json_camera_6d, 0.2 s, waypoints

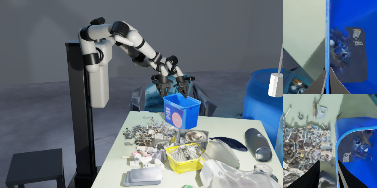R 136 8 1850, 4 93 37, 86 -22 46, 26. L 285 16 1935, 28 94 -20, -81 12 -57, 3. Camera 831, 0 -94 -34
{"right": {"position": [0.136, 0.008, 1.850], "rotation": [-0.510, -0.298, 0.807, 0.859, -0.218, 0.463], "gripper": 0.026}, "left": {"position": [0.285, 0.016, 1.935], "rotation": [0.511, -0.323, -0.796, -0.814, 0.115, -0.569], "gripper": 0.003}}

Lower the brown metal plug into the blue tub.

{"right": {"position": [0.110, 0.013, 1.857], "rotation": [-0.488, -0.262, 0.833, 0.867, -0.254, 0.428], "gripper": 0.025}, "left": {"position": [0.285, 0.016, 1.935], "rotation": [0.511, -0.323, -0.796, -0.814, 0.115, -0.569], "gripper": 0.000}}
